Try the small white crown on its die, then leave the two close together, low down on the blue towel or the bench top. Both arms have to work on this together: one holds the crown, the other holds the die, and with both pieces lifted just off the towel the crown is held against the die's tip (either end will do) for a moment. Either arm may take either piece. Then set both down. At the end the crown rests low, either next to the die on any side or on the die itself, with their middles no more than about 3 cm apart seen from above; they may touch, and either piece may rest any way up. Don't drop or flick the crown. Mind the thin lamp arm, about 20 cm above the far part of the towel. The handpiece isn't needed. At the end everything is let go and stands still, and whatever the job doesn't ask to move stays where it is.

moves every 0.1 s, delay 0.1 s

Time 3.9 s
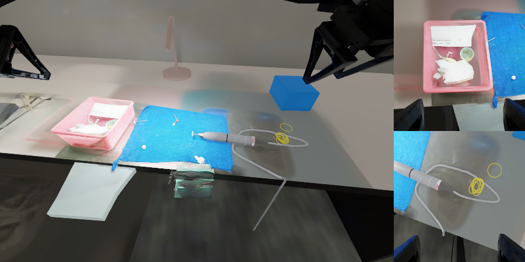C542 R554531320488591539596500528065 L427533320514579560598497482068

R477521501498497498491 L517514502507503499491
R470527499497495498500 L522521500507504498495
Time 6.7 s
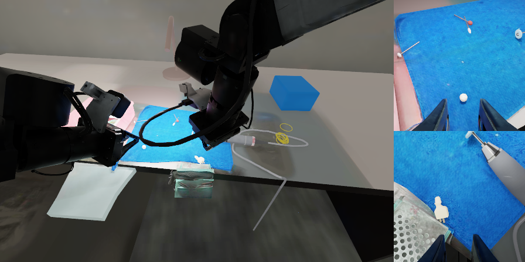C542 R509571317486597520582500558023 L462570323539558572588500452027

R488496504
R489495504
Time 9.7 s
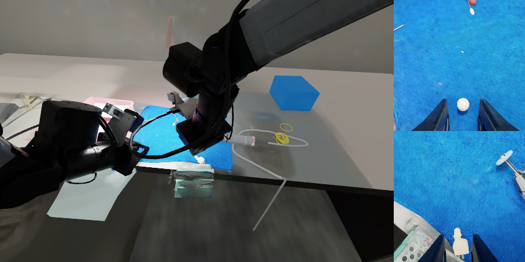C542 R501578320481596521580503560023 L464584327539558572588500453027

R509510493498500497500 L503497504
R510510493498500497500 L502497504
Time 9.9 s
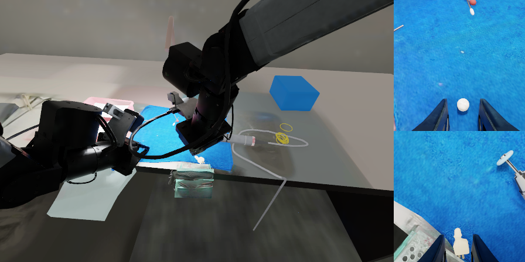C542 R501578319481596521580503560023 L464584327539558572588500453027

R507507495498500497500 L502497504
R504503498 L503497504
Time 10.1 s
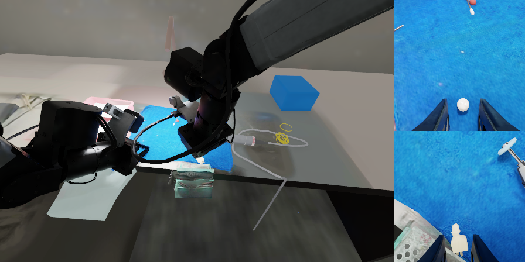C542 R502579318482596520580502560023 L464584327539558572588500453027

R502501499 L504496503
R502501499 L503497503
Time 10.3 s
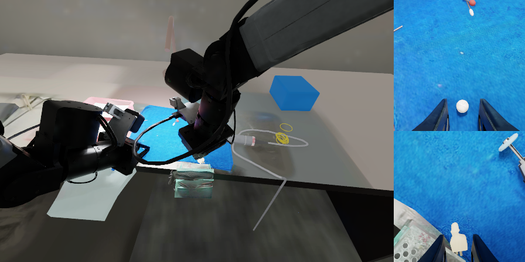C542 R502580318482596520580502560023 L465584327539557572588500452027

R502501499 L501498502
hold
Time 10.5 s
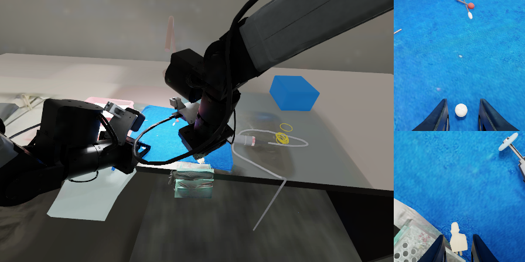C542 R502580318483597520580502560023 L465583328540557572588500452027

hold
hold
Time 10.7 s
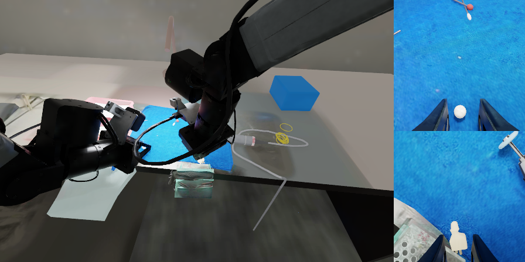C542 R503580318483597519580502560023 L466583328540557572587500452027

hold
R500502500
R501504500
R501506500
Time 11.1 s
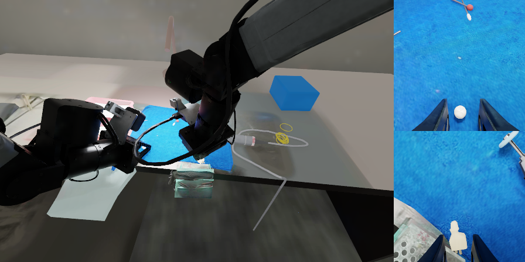C542 R503580318483597519580502560023 L466583328540557572587500451027

R501507500
R500506501
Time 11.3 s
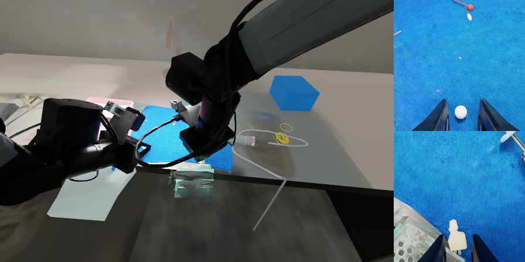C542 R503581317484597518580502560023 L465583328540557572587500451027

R500506502
R499504502
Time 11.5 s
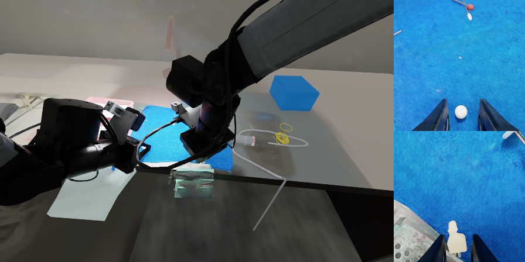C542 R503583317484597518580502560023 L465583328540557572587500451027

R499502502
R499500502
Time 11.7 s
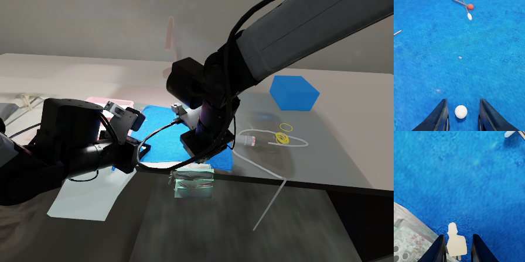C542 R503583317484597518580502560023 L465583328540557572587500451027

R499500502
R499500502
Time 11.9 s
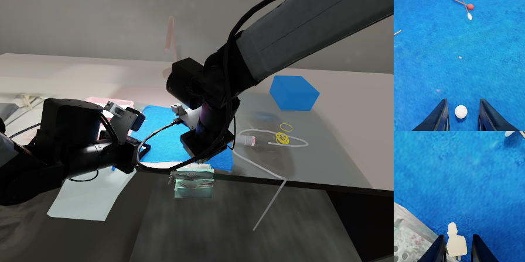C542 R503583317484597518580502560023 L465583328540557572587500451027

hold
hold
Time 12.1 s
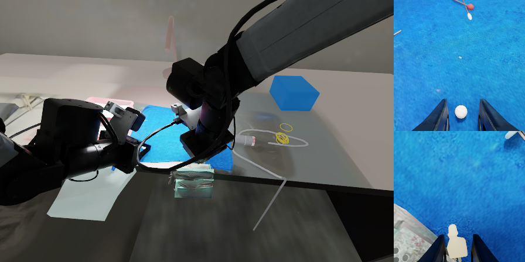C542 R503583317484597519580502560023 L465583328540557572587500451027

hold
R500499501501500501486 L500499500500500501479
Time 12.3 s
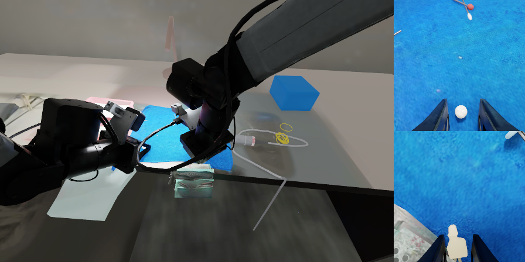C542 R503583317484597519580502560023 L465583328540557572587500451027

R500499501501500500486 L500499500500500501479
R500499500500500500493 L500498500501500500492
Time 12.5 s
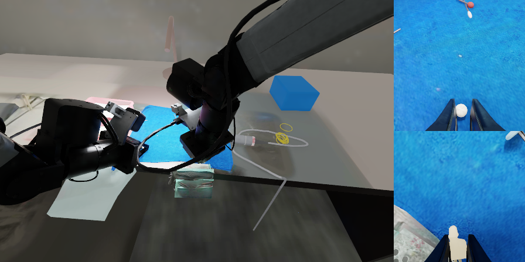C542 R503584317483597519580502560016 L465583328540558571587500451015

R500498500500500500495 L501497501
R500498500500500500495 L500498500
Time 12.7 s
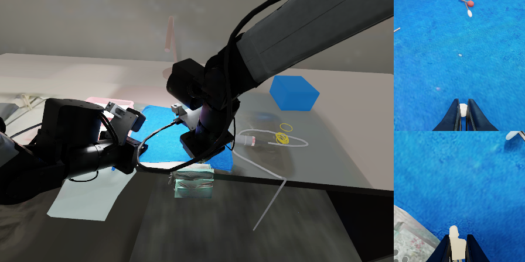C542 R503584317483597519580502560014 L465584328540558571587500451008

R500498500500500500495 L500498500
R499496501501500501504 L501494501
R498493501 L501492501502500499500
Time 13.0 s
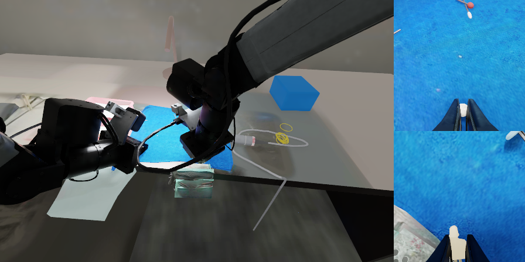C542 R503584317483597519580502560014 L465583328540557572587500451008

R499487502502499502500 L508482501
R501481503502499503500 L513476500501502499500
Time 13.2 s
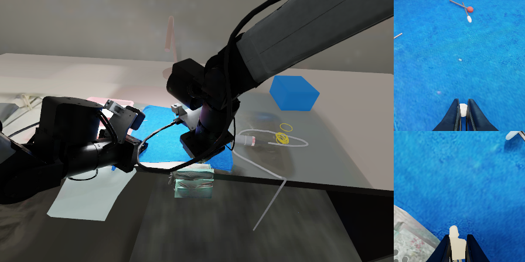C542 R503584317483597519580502560014 L465582328540557572587500451008

R506478506503496505500 L526473500501505500500
R509476509505493507500 L536475500501507499500
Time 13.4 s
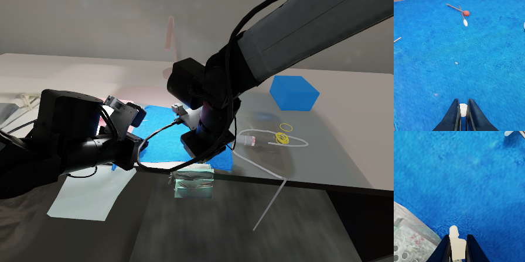C542 R504583317484597519580502560014 L466580327540558571587501451008

R510481509504494506500 L531485499500505500500
R507487507505491507500 L531492498500506500500
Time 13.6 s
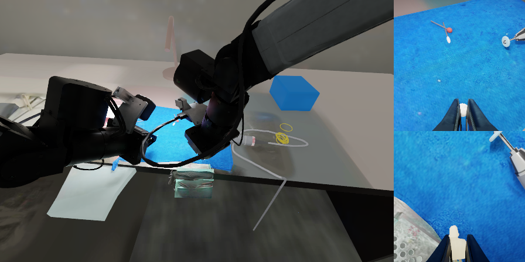C542 R506580318480596520578503562014 L474575328544557569584501445008

R503491505507489510500 L534497498500508499500
R503492503507487511500 L532500498499514500500
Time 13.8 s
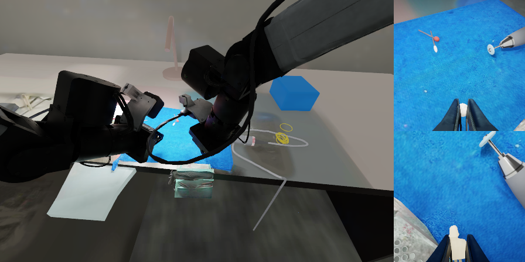C542 R506579319478595522577504564014 L477573327546557568582501443008

R503491502508486511500 L524507497497519501500
R501491502508485512500 L520508495497524501500
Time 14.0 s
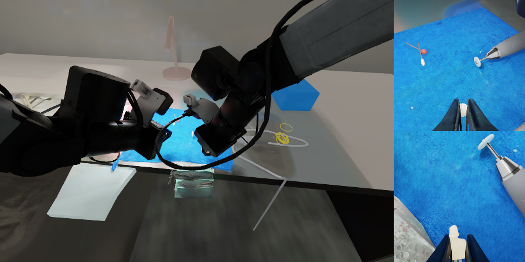C542 R508579320470592524573506568014 L483571328552555565578501437008

R501491501508485512500 L519508493498527501500
R500491500507485511500 L519508492498529501500
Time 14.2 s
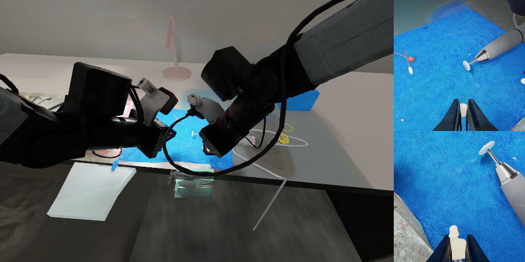C542 R508579321463589526568507573014 L486571328558556559571501430008

R499491500507485511500 L520507490498530501500
R499491500508485512500 L520506490498530500500
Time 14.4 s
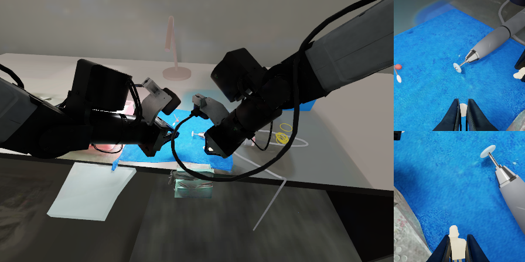C542 R508579321458587527564508576014 L487572328563556553564501423008

R499491500508485512500 L521505490499530499500
R499491499508484512500 L520505490499530499500
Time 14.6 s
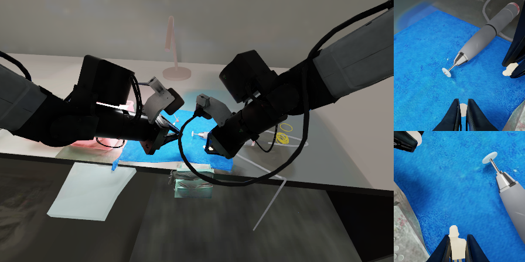C542 R509579322450582527558509581014 L490572328570557542551500414008

R499491499508484513500 L519505489499531499500
R499491498508484513500 L518503490500531498500
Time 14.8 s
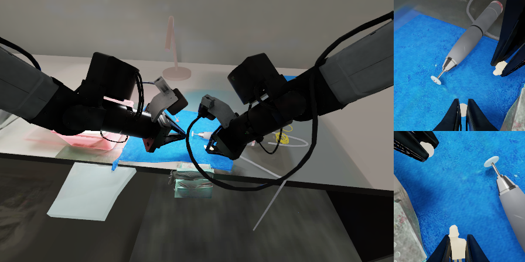C542 R509579322444578527552509585014 L493573327575558531539499408008

R498490497508484513500 L518502490500530497500
R498490497509484513500 L518501490501530497500
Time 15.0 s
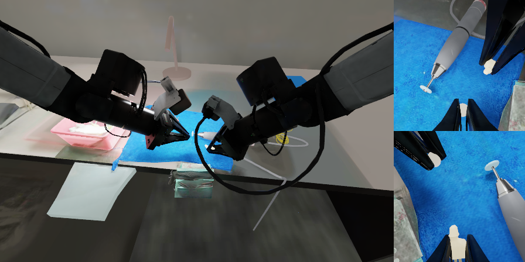C542 R510579323437573526547509588014 L495573327578559520526499403008

R498491497508485512500 L516502491501528497500
R498494496505488508500 L512501493502522496500
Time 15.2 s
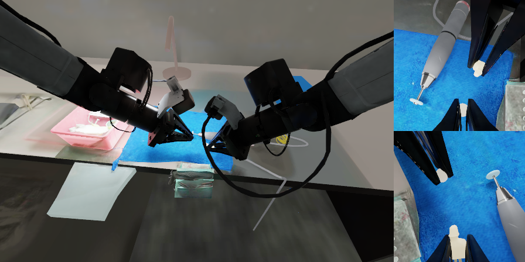C542 R509578323431568525541507591014 L498573326580559508512497401008

R498496495504488508500 L511501494501520495500
R499498496505489508500 L510503493499520496500
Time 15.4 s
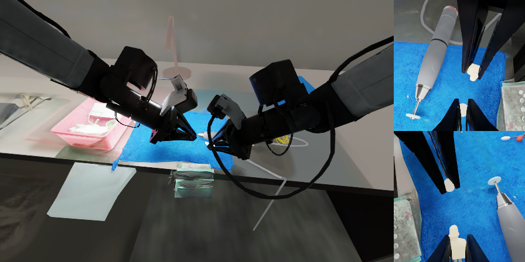C542 R509577323428565524537506593014 L499573326581559502504499400008

R501501497504489508500 L510504494499519497500
R500502495503490507500 L509503495501518496500
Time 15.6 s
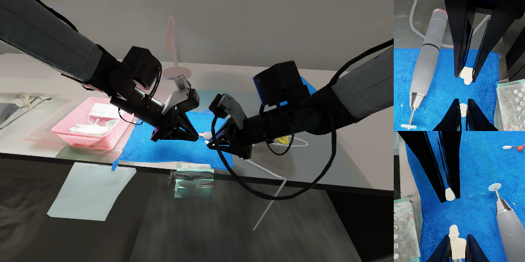C542 R509576323424560523532505595014 L501573325581559493493497400008

R500500496504490507500 L509503496501517496500
R499499495503492505500 L507503496500512496500
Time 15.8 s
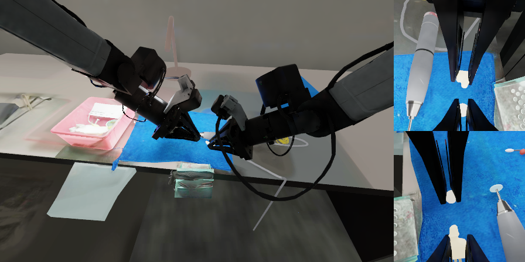C542 R510576324421558521529504596014 L502572325580559488487497401008

R500500496501495503500 L505504496500508496500
R500500496500496502500 L503505495498505497500
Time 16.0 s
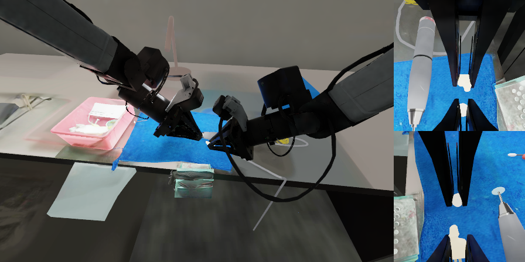C542 R509576323419556519525503597014 L503572325580558483479500402008

R500500498500497502500 L502506495496503498500
L502507495496502498500
